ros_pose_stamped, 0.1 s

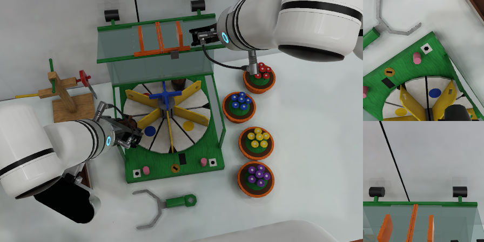R 455 -82 328, 59 6 -81, 4 -100 -4, 24. L 392 86 169, 44 -25 -86, 61 78 8, 36. Camera 103 35 782, 42 -8 -90, -19 -98 0
right_pose: {position: {x: 0.4547, y: -0.0825, z: 0.3277}, orientation: {x: -0.950, y: -0.013, z: -0.310, w: 0.025}}
right_gripper: {position: 0.0242}
left_pose: {position: {x: 0.3915, y: 0.0861, z: 0.1689}, orientation: {x: 0.325, y: 0.909, z: -0.047, w: 0.258}}
left_gripper: {position: 0.0357}

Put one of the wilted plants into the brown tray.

right_pose: {position: {x: 0.4362, y: -0.0682, z: 0.3093}, orientation: {x: -0.949, y: -0.027, z: -0.313, w: 0.026}}
right_gripper: {position: 0.0134}
left_pose: {position: {x: 0.3905, y: 0.1208, z: 0.1792}, orientation: {x: 0.338, y: 0.906, z: -0.043, w: 0.250}}
left_gripper: {position: 0.0285}
